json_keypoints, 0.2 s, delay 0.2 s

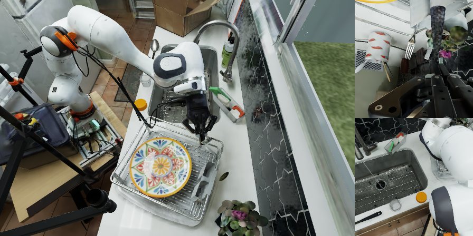R 709 255 271, 73 -43 -53, 46 88 -9, 5. Camera 889 0 849, -44 36 -82, 64 77 -1
{"arm": {"points": [621.9, 306.9, 334.8, 703.6, 243.9, 272.3, 715.2, 266.1, 270.2]}}

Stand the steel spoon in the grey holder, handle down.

{"arm": {"points": [690.0, 289.7, 336.7, 773.9, 224.3, 280.2, 784.4, 241.3, 279.7]}}
